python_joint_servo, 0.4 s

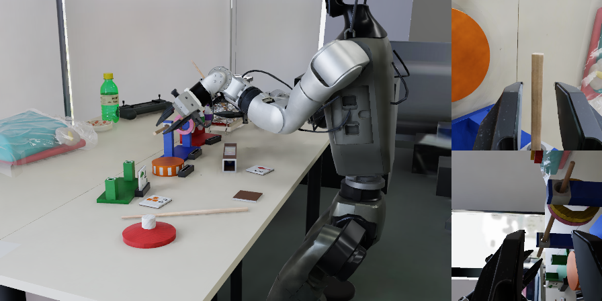R joints -25 -14 -40 15 98 68 -13, 367 -152 112, 83 55 -4, 1 -8 -100, 30. L joints -54 -15 -5 24 -58 -33 74, 417 73 104, 70 30 -65, 67 3 74, 21. Camera -159 1178 400, 34 -90 -27, -93 -35 0
right.servo_j([-0.440, -0.238, -0.696, 0.258, 1.717, 1.183, -0.224])
right.gripper.move(0.030)
left.servo_j([-0.944, -0.262, -0.081, 0.420, -1.007, -0.578, 1.284])
left.gripper.move(0.021)

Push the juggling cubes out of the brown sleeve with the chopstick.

right.servo_j([-0.443, -0.218, -0.701, 0.138, 1.643, 1.169, -0.277])
right.gripper.move(0.029)
left.servo_j([-0.912, -0.243, -0.204, 0.297, -0.973, -0.615, 1.443])
left.gripper.move(0.022)
